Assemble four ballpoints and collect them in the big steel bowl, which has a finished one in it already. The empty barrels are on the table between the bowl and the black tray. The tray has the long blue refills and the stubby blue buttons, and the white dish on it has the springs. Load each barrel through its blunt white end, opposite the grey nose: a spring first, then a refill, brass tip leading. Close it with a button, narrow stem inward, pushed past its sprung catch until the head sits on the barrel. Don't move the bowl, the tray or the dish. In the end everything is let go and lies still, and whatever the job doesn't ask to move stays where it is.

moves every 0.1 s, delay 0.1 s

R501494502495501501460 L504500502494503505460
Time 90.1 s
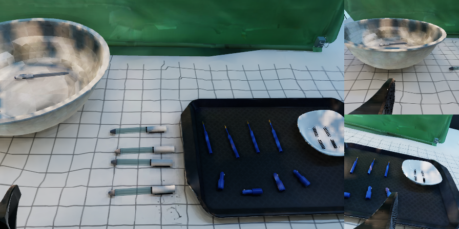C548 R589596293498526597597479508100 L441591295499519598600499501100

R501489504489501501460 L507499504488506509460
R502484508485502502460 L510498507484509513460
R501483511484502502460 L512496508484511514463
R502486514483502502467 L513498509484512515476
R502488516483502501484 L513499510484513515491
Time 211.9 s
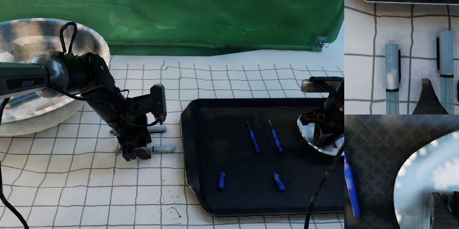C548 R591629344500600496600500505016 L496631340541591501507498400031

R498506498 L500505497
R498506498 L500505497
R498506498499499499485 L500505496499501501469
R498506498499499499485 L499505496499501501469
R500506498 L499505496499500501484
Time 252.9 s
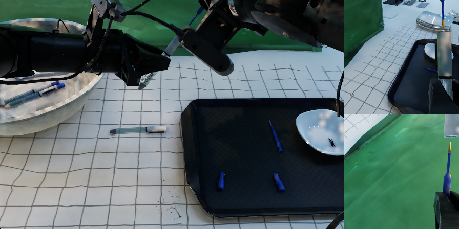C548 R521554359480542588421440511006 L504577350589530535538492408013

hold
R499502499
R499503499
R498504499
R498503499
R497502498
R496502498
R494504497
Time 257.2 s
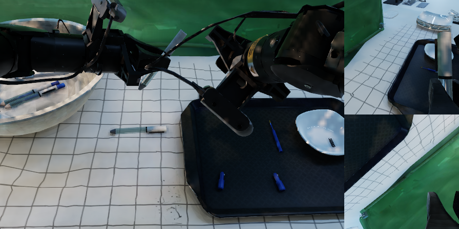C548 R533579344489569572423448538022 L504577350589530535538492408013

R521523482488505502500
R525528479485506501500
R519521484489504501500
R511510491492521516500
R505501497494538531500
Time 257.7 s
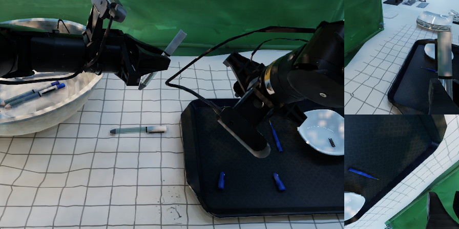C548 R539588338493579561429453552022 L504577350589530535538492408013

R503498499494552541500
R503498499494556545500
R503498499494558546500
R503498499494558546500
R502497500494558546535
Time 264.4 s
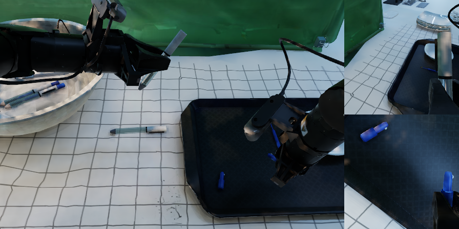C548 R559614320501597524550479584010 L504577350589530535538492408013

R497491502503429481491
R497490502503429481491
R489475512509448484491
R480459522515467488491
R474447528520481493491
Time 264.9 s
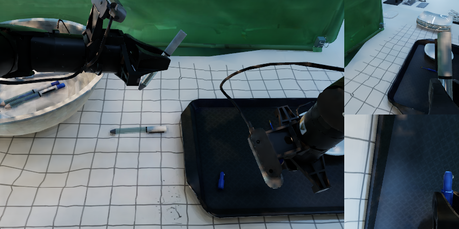C548 R557610323501595530466472590010 L504577350589530535538492408013

R473443530521485494491
R474443529521486494491
R474442529521487494491
R474443528521488494491
R474444528521488494491
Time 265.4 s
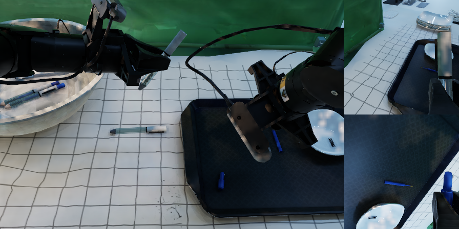C548 R545589336499583556445452569010 L504577350589530535538492408013

R473445528521487494491
R473445528521487494491
R472444528521486494491
R471443529522486495491
R470442529522486495491
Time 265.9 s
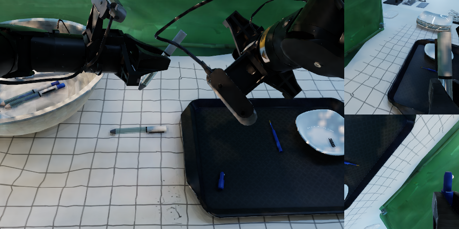C548 R535571348493566575431443544010 L504577350589530535538492408013

R470441528522486495491
R468441527522486495491
R466442525521486495491
R473463514515490497491
R481483503509494499491
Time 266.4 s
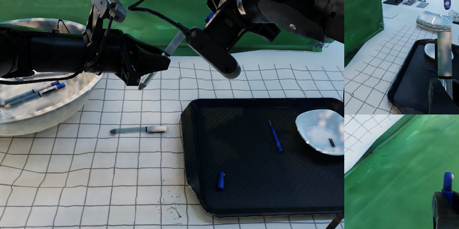C548 R523554359482546587421441515010 L504577350589530535538492408013

R488496497505497501491
R490500496503499502491
R491500495
R492499495
R493498495
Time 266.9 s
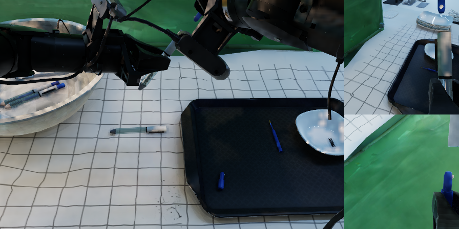C548 R520557359481544588420441513010 L504577350589530535538492408013

R493498496
R493497496
R494495497
R495493497
R496491497
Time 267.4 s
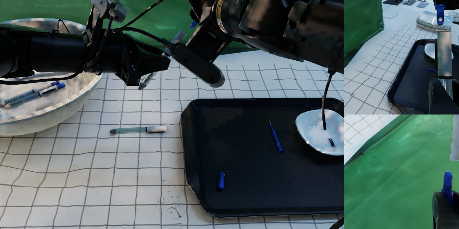C548 R519559358482544588420441513010 L504577350589530535538492408013

R496491497
R496491497
R496491497
R497492498
R499492499
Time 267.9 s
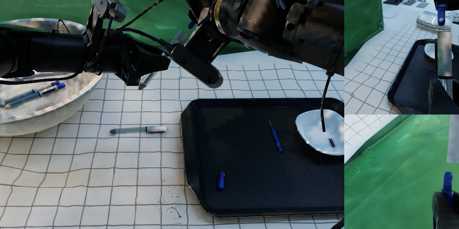C548 R518559358481543588420441512010 L504577350589530535538492408013

R500493499
R501493499
R500494499
R500495500
R500497500
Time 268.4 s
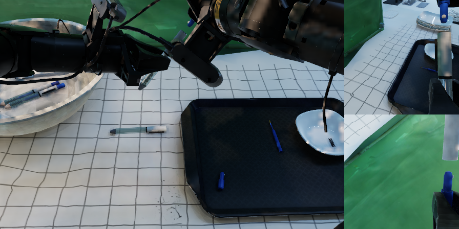C548 R517557358480542588421440511010 L504577350589530535538492408013

hold
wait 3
R499503499
R498506499
R497508498
R497509498
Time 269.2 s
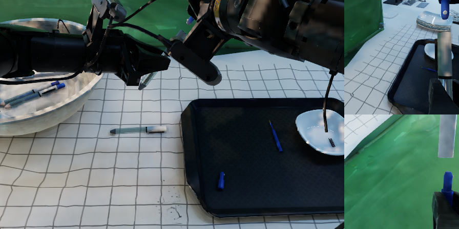C548 R517557357480541589421439511010 L504577350589530535538492408013

R498509499
R499507499
R499507500
R499507500
R500507500
R500507500
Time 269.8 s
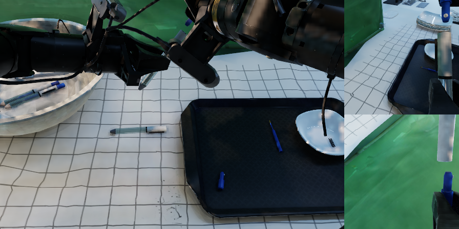C548 R517557357480541589421439511010 L504577350589530535538492408013

R499505500
R499503500
R500502500
R500502500
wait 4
R500502501
R499503501
R499503500
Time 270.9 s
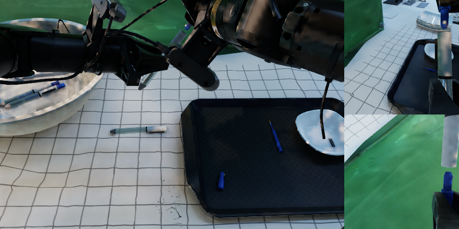C548 R516559357480542589421440511010 L504577350589530535538492408013

R498503500
R498502499
R497502499
R497502499
R497502498
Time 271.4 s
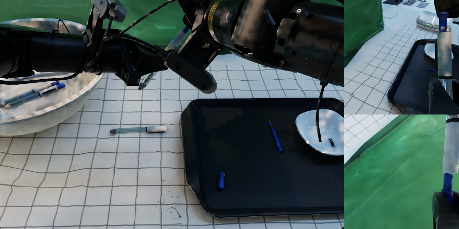C548 R516560357480542589421440511010 L504577350589530535538492408013

R497501498
R497501498
hold
hold
hold
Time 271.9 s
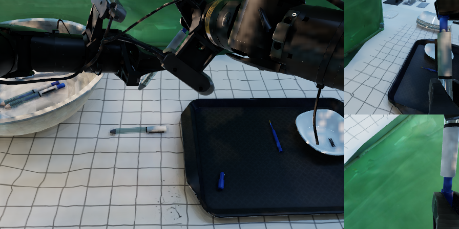C548 R515560357480542589421440511010 L504577350589530535538492408013

hold
R498503498
R497505498
R494508498
R492510497
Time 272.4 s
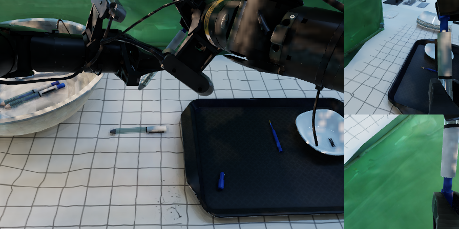C548 R515561356481541589421439511010 L504577350589530535539492408013

R493509497
R494508497
R496506498
R497505498
R497505498
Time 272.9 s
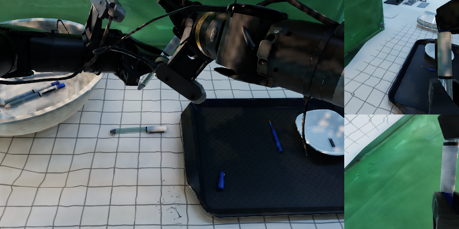C548 R513563355480541589421439511010 L504577350589530535539492408013

R497505498
R499502499
R501499500
hold
hold
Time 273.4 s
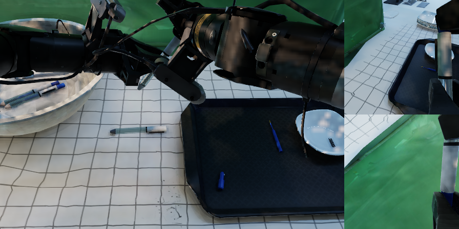C548 R513564355481541589421440511010 L504577350589530535539492408013

hold
hold
hold
hold
hold
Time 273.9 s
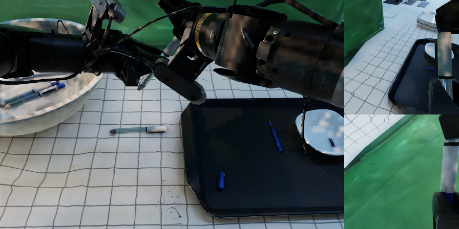C548 R513564355480542589421440511010 L504577350589530535538492408013

hold
R501500500500500500517
R501499500500500500517
R501499500500500500512
hold
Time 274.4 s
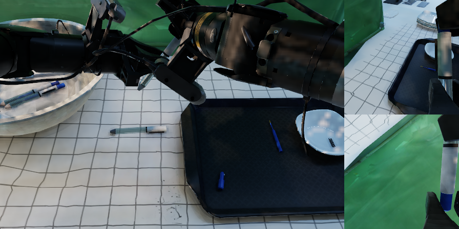C548 R512564355480542588421440511025 L504577350589530535538492408013

hold
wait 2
R511489504
R521479508
R523477509
R523483507500503503500 L486503504500498503490
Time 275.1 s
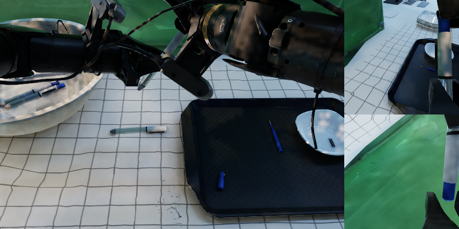C548 R517560357480543588420441511026 L504577350589530535538492408013

R521491504499506505500 L472507509500497507490
R520496502498507506500 L464509511500496509490
R520504501497510507500 L458510513500496511490
R520510499496512508500 L457511512500497511490
R519513498496513507500 L459511511500497511490
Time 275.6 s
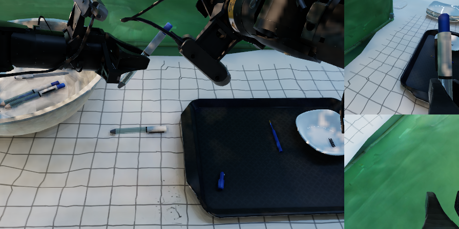C548 R523558357484543589427435518026 L492580354584538539544496410013

R520512498496513507500 L458513511500497511490
R520511498496514507500 L457515512499497512490
R518510498497513507500 L459515511499497512490
R518511498497513507500 L458514512499496512490
R518512497496513507500 L456515512499496512490
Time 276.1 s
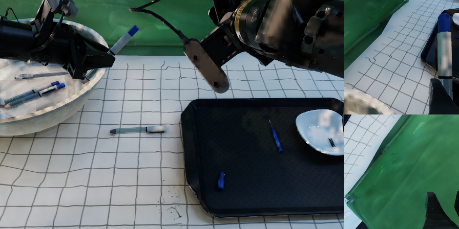C548 R529562356494546589438429533026 L476584359576549543548502412013

R518511497496513507500 L458514511499496511490
R518511497497513507500 L457515511499496511490
R519512496497514507500 L456515512498496511490
R519512497497513507500 L457514512498497511490
R519511497496513506500 L456514512498496511490
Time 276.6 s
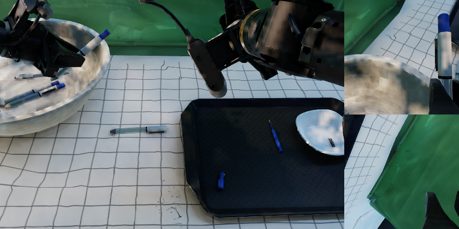C548 R534567355502550587451425545026 L459588365566559547552509415013

R520511497496514507500 L455514511499496512490
R520511497496514507500 L456514510499496512490
R521513497496514507500 L456516511498496512490
R520514496496514507500 L455518511498495512490
R519514496496514507500 L457518510498495511490
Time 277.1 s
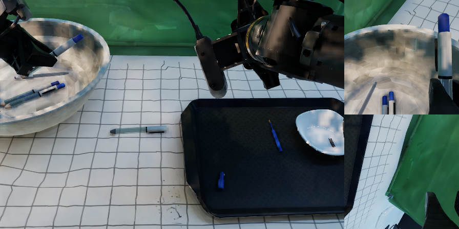C548 R540570354510554584466423554026 L444593369554568549555515418013

R520514496496514508500 L460525509496495512490
R520514496496514508500 L461531510494495513490
R520514496496514507500 L464532509494495512490
R519513496496514507500 L471537506492495511490
R520514496495514507500 L478542504491495510490
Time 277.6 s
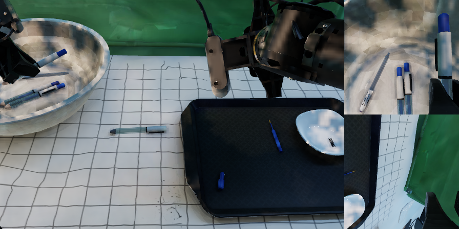C548 R545575353517559579483423561026 L432604372543579544556515418013

R519514496495514507500 L483541503491496510490
R519515495495514507500 L487543502491496509490
R519516495495514507500 L492544502490497509490
R519516495495514506500 L494541502491497508490
R521518495495515508500 L495532502494498506490
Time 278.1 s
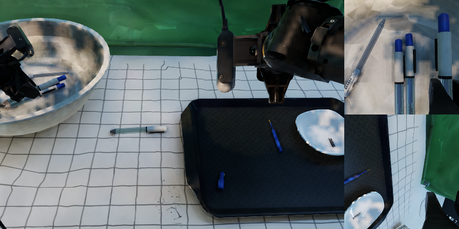C548 R551578351523565573501425566026 L429622371534588533558508419013

R523520494494517509500 L494523502498499505490
R524522494494518510500 L494513503501499504490
R524522493493519510500 L494508502501500503490
R524522493493519510500 L495507500
R524522492493519510500 L496506499
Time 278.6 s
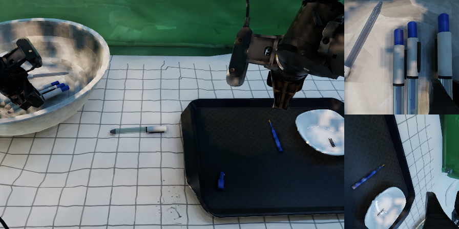C548 R559584350527572563526431568026 L428627372531590532560508420013

R524523492493519510500 L496505499500500502514
R524524492493519510500 L496504499500500502509
R521522493493517509500 L499489498501502503507
R519520493494515507500 L502474497502504504500
R517518494494514506500 L505461497503505504500
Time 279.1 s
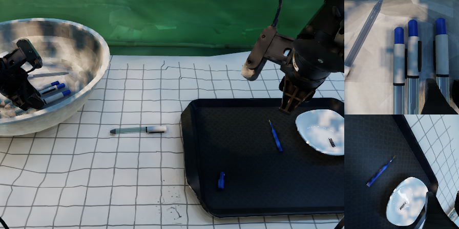C548 R567590348529580552550441563026 L428626372530590532559509420022

R512515495495510504500 L505467498503504503500
R512515494495510504500 L514470496503504502500
R513515494495511505500 L523472492503504502500
R516516493494512506500 L531471489503505502500
R513514494495510504500 L524479490502504502500
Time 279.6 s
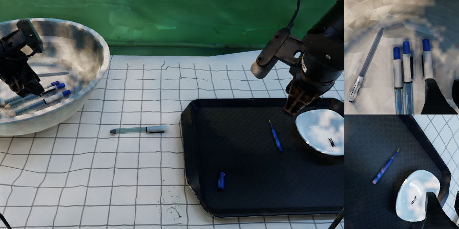C548 R571594346529584545562448558026 L435612371530589535553516417022

R512515494495510504500 L524482490502504502500
R513516494495511505500 L527483488502504502500
R515517494494512506500 L532480486502504502500
R512514494495509504500 L525483491502503501500
R511514494495509505500 L525483492503503501534
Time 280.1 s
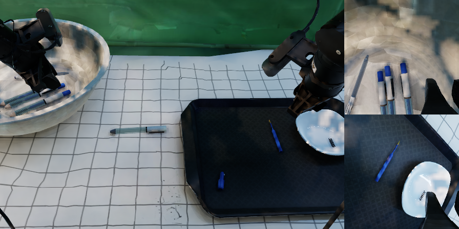C548 R575597345528588538573455552026 L448605367531588535546519413022

R512515494495510505500 L528482491503503502534
R514517494494512506500 L531480489504503502520
R511514495495509505500 L525484492503503502500
R511514495495509505495 L525483492503503502500
R511515494495510506495 L527482491503503502500
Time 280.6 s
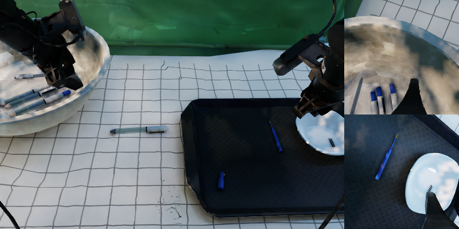C548 R579600344525591532581462545024 L460598364532587537541522412054

R513516494495511506500 L531479490504503502500
R510514495496509505500 L524483492503503501500
R510514496496509505500 L524484492503503501500
R511515496496510506500 L527482491503503502500
R512516496495511507500 L531478490504503502500
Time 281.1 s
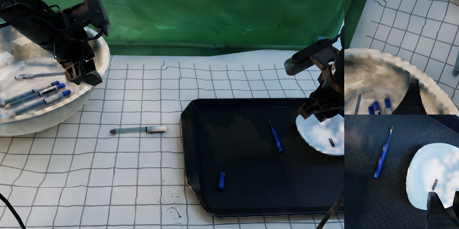C548 R583604343522594525588470536021 L471592360533587538536526410054

R509513496496509505500 L525481492504503502500
R509513496496509506500 L527487492502504503500
R510514496496510506500 L531493490501505504500
R513516495495512507500 L535496489500506505500
R513517495495512507500 L527514491496506506500
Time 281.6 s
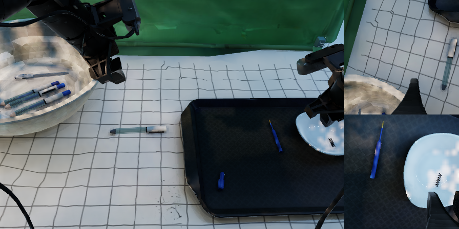C548 R587607342517597519594479525021 L486587356532587538528529408054

R513517495495512508500 L515530495493505507500
R512516494495512508500 L508542497491505508500
R508513496496508506500 L502531499494503506500
R508513496496508506500 L500531500494503506500
R509514496496509506500 L499534499493504507500
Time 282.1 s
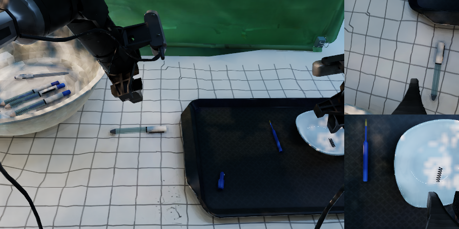C548 R592611341510599514598488513021 L491599354528592527520522405054

R511515495496510507500 L498540499492505508500
R509513496496508505500 L498533499494504507500
R507514496497507504500 L498527500495504505500
R505515497497505504500 L498522501496503505500
R505516497497505504500 L498520501496503504500
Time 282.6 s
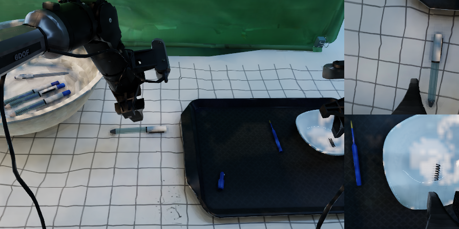C548 R595614340506599510600494503021 L490613353522596517515513402054

R504515497497504503500 L498518501497503504500
R503513497498503503500 L499514501497503504500
R502511497498503502500 L499511501498503503500
R503511497498503502500 L499509501498502503500
R503510498498503502500 L498509500498502503500
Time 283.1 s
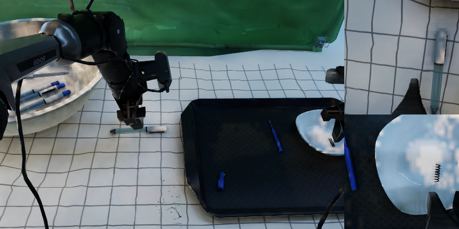C548 R596618339503600509600497499021 L490620354520597512513510401054

R503510497498503502500 L498509500499502503500
R502510497498502502500 L499509500499502503500
R502509497498502502500 L499506501499502502500
R501508498 L499504500
R501507498 L499501501
